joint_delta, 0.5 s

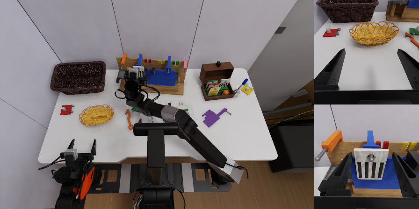R joints 57 146 -122 -27 -62 -3, 463 86 210, 99 -10 1, -10 -99 0, 69. L joints 0 2 0 3 2 0, 129 334 96, 99 2 -14, 2 -100 1, 94. Camera -113 -1 855, 50 -1 -87, -1 -100 0

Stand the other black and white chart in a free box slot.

R499509487503503501445
